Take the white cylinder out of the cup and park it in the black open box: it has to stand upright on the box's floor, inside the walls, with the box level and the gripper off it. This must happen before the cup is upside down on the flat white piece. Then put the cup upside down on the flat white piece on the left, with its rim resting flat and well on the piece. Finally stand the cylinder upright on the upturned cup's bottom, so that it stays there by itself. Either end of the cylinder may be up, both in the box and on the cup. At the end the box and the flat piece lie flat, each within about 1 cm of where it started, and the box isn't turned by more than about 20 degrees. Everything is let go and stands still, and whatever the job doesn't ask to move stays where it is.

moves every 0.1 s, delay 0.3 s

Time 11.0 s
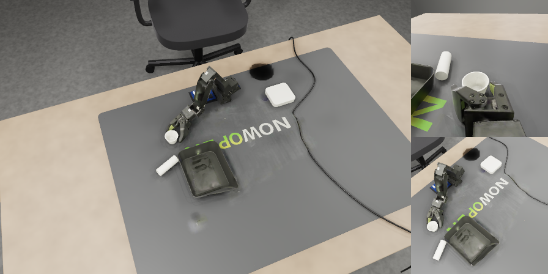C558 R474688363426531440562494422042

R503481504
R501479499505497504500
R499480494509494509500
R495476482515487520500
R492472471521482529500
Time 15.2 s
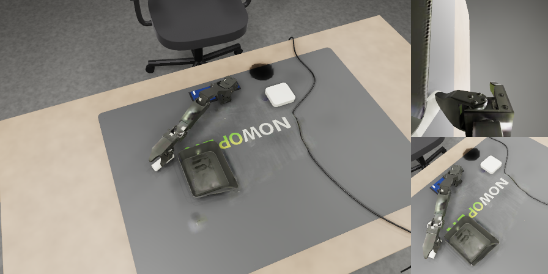C558 R464676335438504422507600500058

R498498502
R498498502
R498498502
R498498502
R498498501
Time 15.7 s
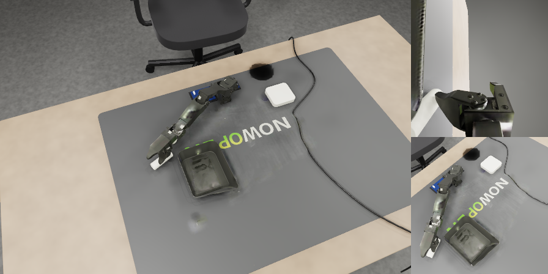C558 R463675336437503423506600499058

hold
hold
hold
hold
hold
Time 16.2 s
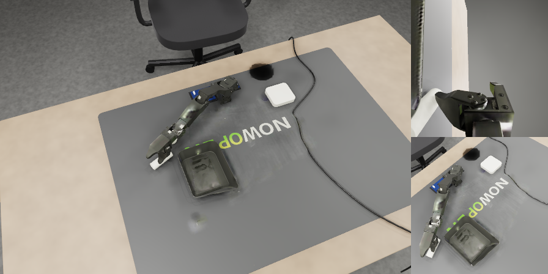C558 R463675336436503423506600499058

R502495503498500493500
R503489505497501486500
R505495506493503469491
R507509508490506453491
R507511509490510451487
R507511509491514452491
R507513509491517454489
R507515509492521455492
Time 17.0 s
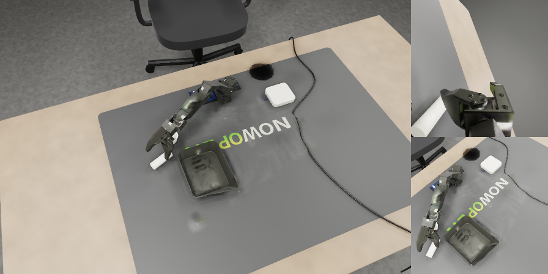C558 R465674340437528427562575476050

R508518509494524456491
R508518509495527459494
R506515508497523468494
R505511506499518478500
R503506503500509488500
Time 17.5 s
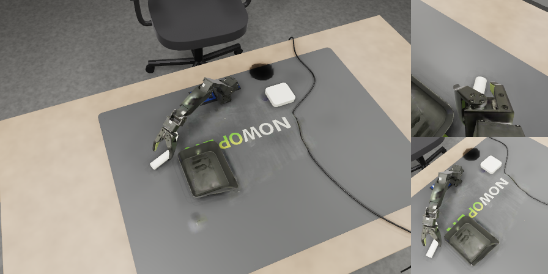C558 R469682345451566444575500434036

R501503501501501497500
R501502501
R501503501
R501502500
hold
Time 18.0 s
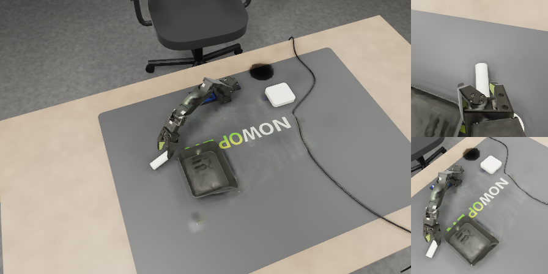C558 R470684346455573449563486424033

R501502501
R501502501
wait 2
R498506497499501499500
R496512495499502498500
R496512495
R496507494
R498505496
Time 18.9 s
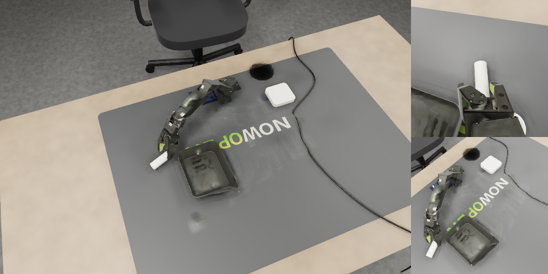C558 R470688346457576451561485422033

R499503497
R500502497499499501493
R502500497499498501493
R502499497499498501469
R502499497499499501472
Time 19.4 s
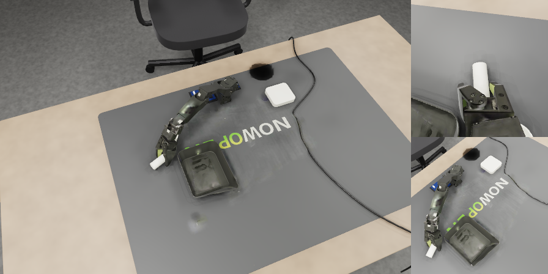C558 R469691344457575451561484422032

R502499498500499500480
R501499498500499501480
R501499498499499501480
R501499498
R501499498
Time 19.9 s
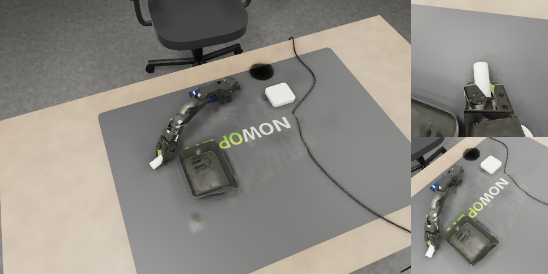C558 R468691344457575451561484422021

R502499498
hold
hold
hold
hold
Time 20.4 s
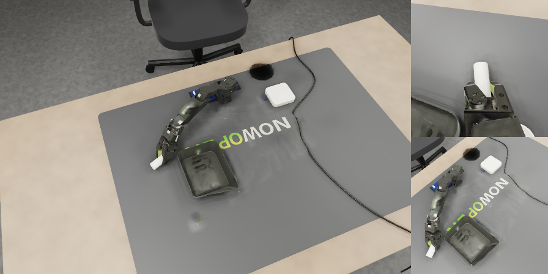C558 R469691344457575450562484423021

R501494501
R501487502499501500490
R503478504495504499490
R505471505492507499490
R509477502486515489490
R512485498481523480490
R513490497481525476490
R513491496480526474490
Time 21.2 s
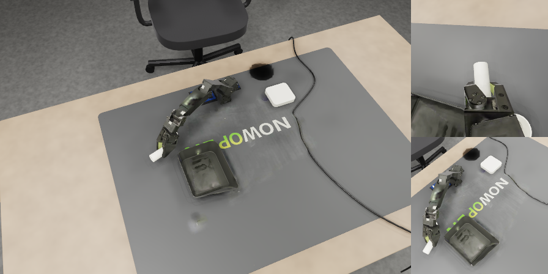C558 R471680345454570445548467418021

R513493496481525473490
R513493496481525472490
R515493496482524472490
R516495496483523472490
R517496496483523471490
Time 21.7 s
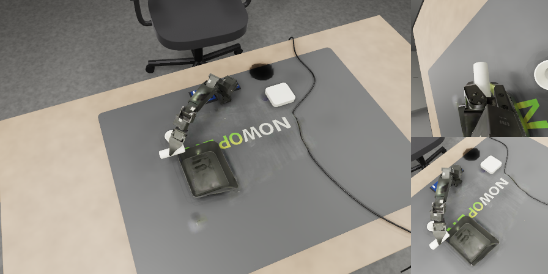C558 R478675342460568438478428434021

R518497496484522471490
R518499497485521471490
R519499497485520471490
R519499497485520470490
R519499498486520469490
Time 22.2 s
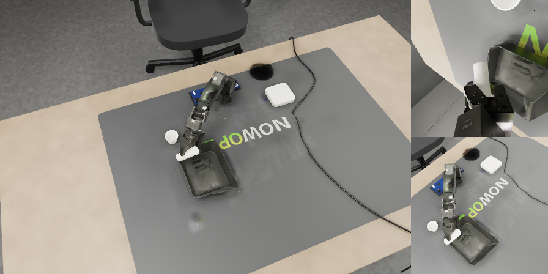C558 R488675340472569434417448481021

R516506499489518472490
R513513499490517475490
R507517500495511484490
R502517500498505494490
R500509500498503497490
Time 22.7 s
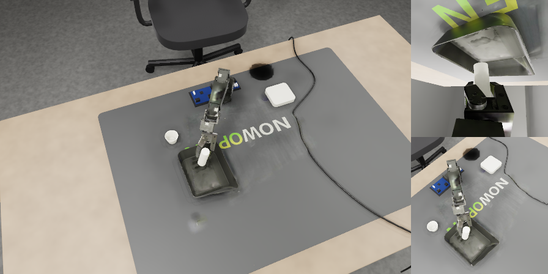C558 R497678339482566427403502525021

R500503500
hold
hold
hold
R500505499500500500490
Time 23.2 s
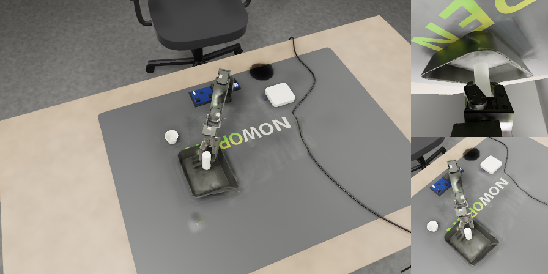C558 R498682339482565426405508530021

R500510500502499501490
R500509501
R500508500
R500504500500500500514
R501501500500500500506
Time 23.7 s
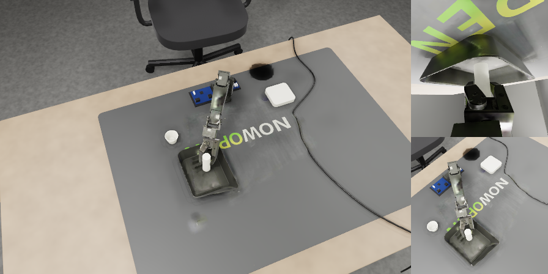C558 R498684339482565426405508530021

R503499499499498501516
R504499499499498501513
R502500499500499500509
hold
hold
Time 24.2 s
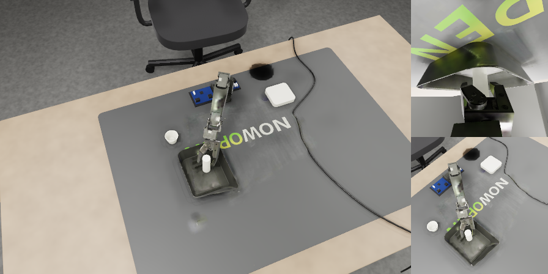C558 R499685338483565426404508528034

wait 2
R502492508
R504484516
R499484519499502501505
R495489520499504502505
R481495523494511504507
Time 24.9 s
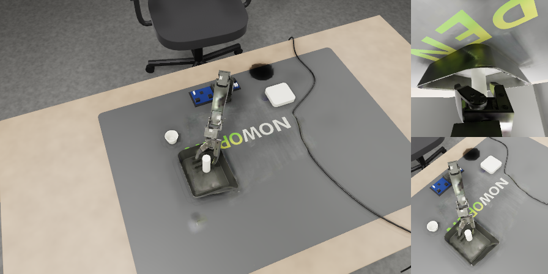C558 R500681341483562424404508527038

R468499526489519507505
R468501530489521509506
R470500532489521511505
R478507529492518510505
R485514525494515508500
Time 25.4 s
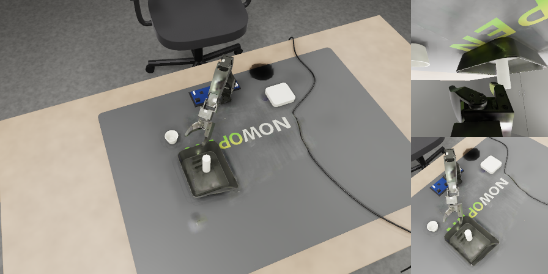C558 R489679353460549423413505549045

R490517518497511505500
R495519512500507502500
R497510506500503502500
R499504503
hold
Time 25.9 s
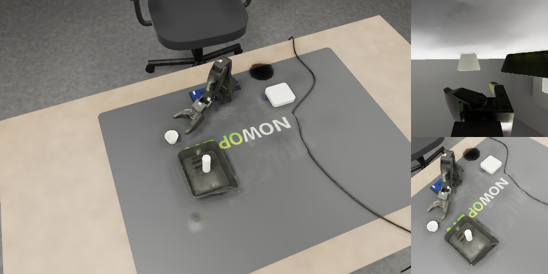C558 R481683364435529430427502568050

hold
hold
hold
hold
hold
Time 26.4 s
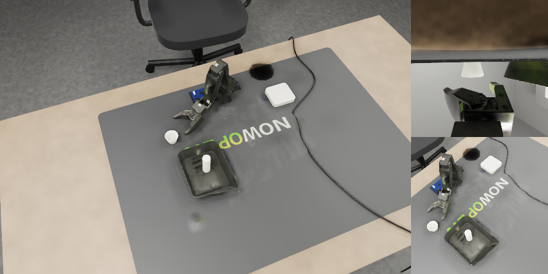C558 R481684364435530430427501569050

hold
R496504496
R492508492500501500500
R489507490
R488507489
R489504489
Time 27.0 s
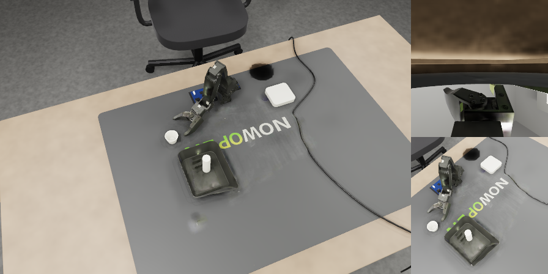C558 R480687364435533432428500569050

R491502491
R494501496500501500490
R496502501501502499490
R497501502501502499460
R498501501501501499460
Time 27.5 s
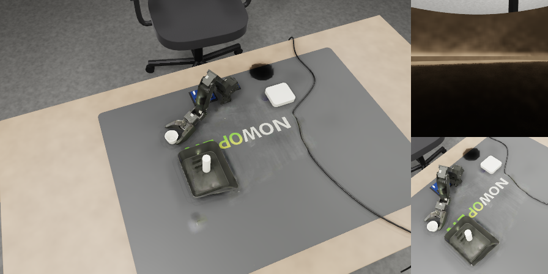C558 R475689359433529431428500570049

R499501500501501499466
R500501500501500499467
R500501500501500499467
hold
R502489501
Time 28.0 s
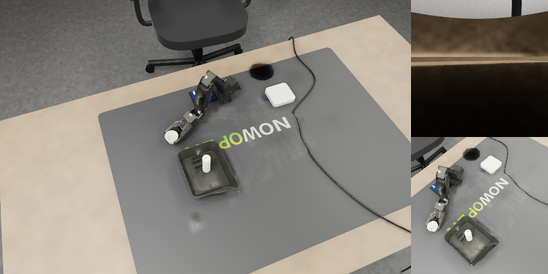C558 R474689360432529433430500571034

R505478503502499500490
R511474500503494505490
R517477496506489506490
R526484489510480512490
R532491485514472519490
R538495485515469522490
R542494486513465525490
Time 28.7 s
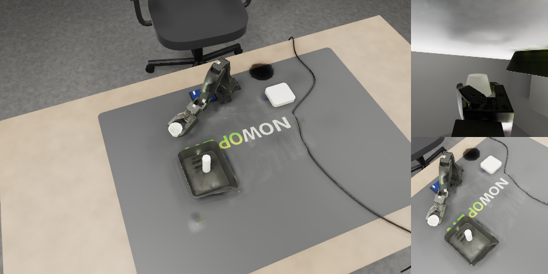C558 R481678358440529425420484558034

R542496490511466527490
R541497492508466528490
R542499495505466528490
R543499497502465529490
R542500501499466530490
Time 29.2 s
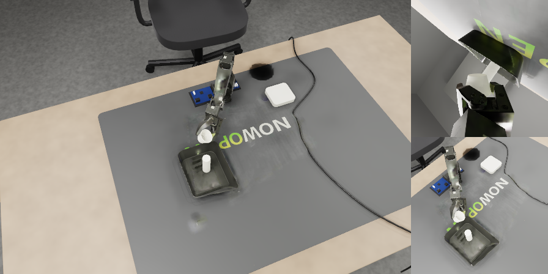C558 R502676351480531407426433494034

R541500503496466529490
R541501508494466528490
R541500511490465527490
R540500515487465526490
R538500519486466525490
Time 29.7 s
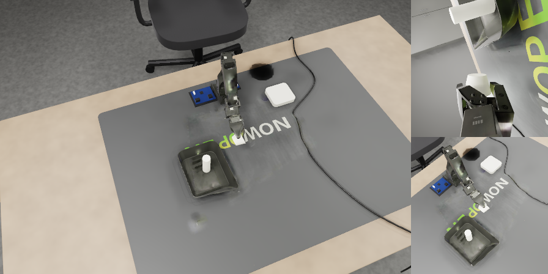C558 R527676352529532410499406466034

R536501523483466523490
R534502526481466522490
R530501530479466520490
R528501532477466518490
R524502535475466515490
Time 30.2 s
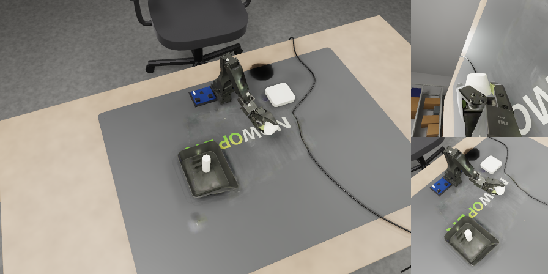C558 R545678363564533430552415508034

R521502538474465513490
R516502540473465511490
R513502541472466508490
R508502541472466504490
R505502541473467502490
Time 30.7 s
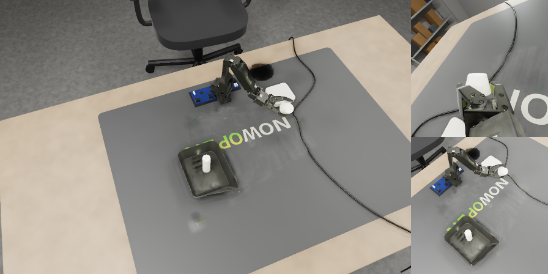C558 R558679382589532467545455577035

R502502531479475501490
R500501521486483499490
R499500511494491499490
R500499503
R500498502
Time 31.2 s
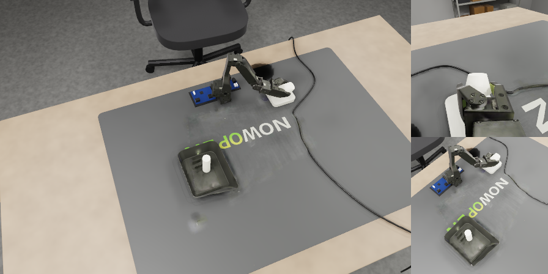C558 R560681400594533502498499600035

R500498502
R500498502
R500499502
hold
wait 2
R499504500500500499508
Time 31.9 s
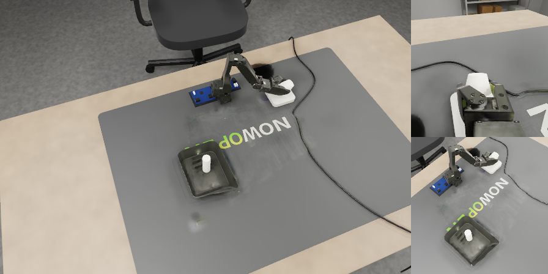C558 R560681400595533504496500600035

R498510501
R497513501
R496511500
R496509500
R495509500
R496509500
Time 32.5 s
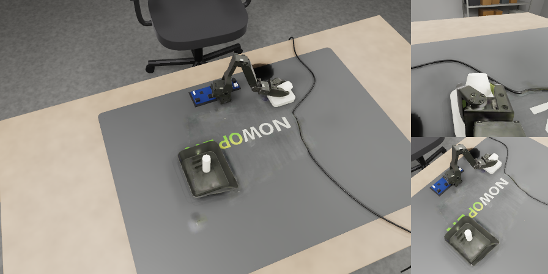C558 R560684401596529504496500600035

R498509500
R498507499500500504514
R498505499500500504505
R498501498500501504511
R499499497500502504507
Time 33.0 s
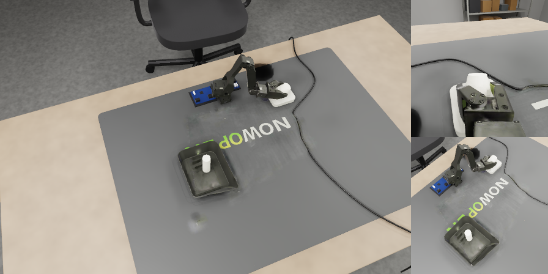C558 R559686401597525505495500600037

R499500497500502503506
R499501498
R499502499
R499502498
R499502498
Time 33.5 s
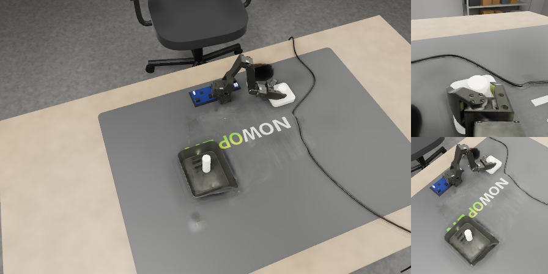C558 R559686401596528504495500600048

R499502498
R500502499
hold
hold
R496492499500501503500
R492483498499501505500
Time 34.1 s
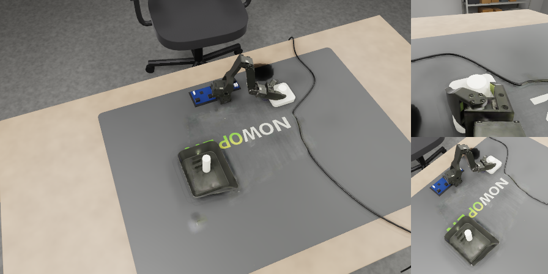C558 R559686400595530504496500600048

R494483492499505503500
R496487486500509503500
R497492472499519503500
R498496459499526501500
R493497455499530501493
R488497453499531502493
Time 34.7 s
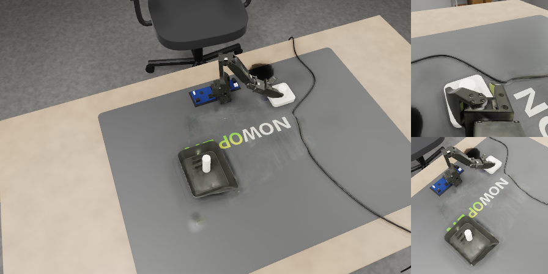C558 R555681393590541487515500599048

R482497454499531502492
R477497455499531502495
R470498458500532503495
R466497459500531503500
R461498464501531503500
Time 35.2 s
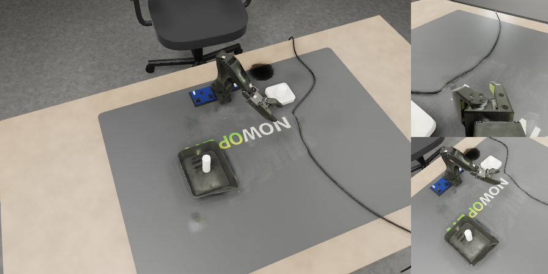C558 R546679367565542437569502572040

R457497468501531502500
R451499473502531502500
R447498477501531502500
R449498486502528502500
R453497492502525501500
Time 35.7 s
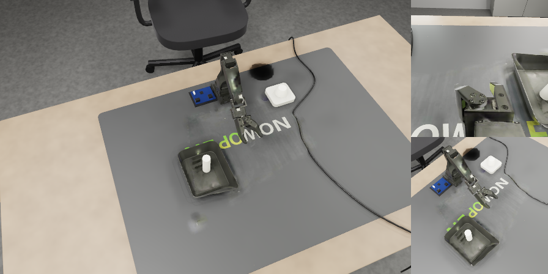C558 R522678349514546412598504518037

R467499496501517501500
R479499498500510501500
R490500499501505500500
R498500499
hold
